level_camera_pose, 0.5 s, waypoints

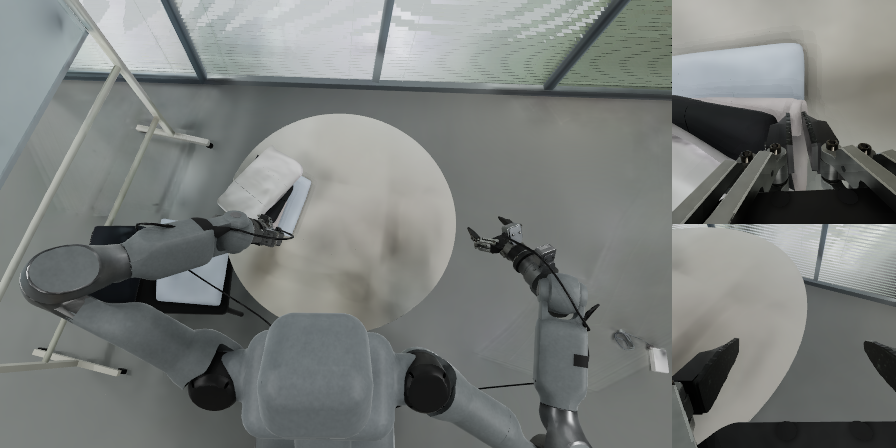R 450 1022 342, -28 58 77, 94 0 35, 100. L -197 1133 356, 11 93 34, -29 36 -89, 10. Camera 1186, 1 95 31, 100 -1 0
R613755335472558577594500535100 L451783339511593534471536411010

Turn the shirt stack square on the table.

L451782338514593533463536414000
